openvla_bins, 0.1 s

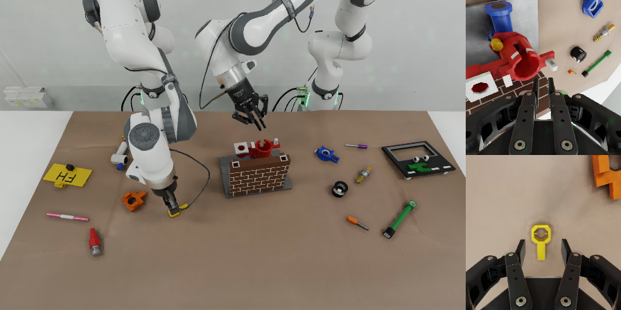R -203 160 900, -2 60 80, -48 -70 52, 53. L 94 -98 915, 52 74 42, 85 -42 -31, 14. Camera 876, 1 -60 -80

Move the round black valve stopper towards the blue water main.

128 128 128 128 128 128 154 141 132 125 117 100 122 162
